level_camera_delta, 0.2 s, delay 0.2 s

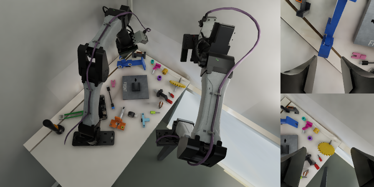R 227 533 471, -3 54 84, 100 2 2, 87. L -81 708 623, 23 97 11, 19 7 -98, 46. Camera 837, 1 88 47, 100 -1 0

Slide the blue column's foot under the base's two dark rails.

L521540506495522499499
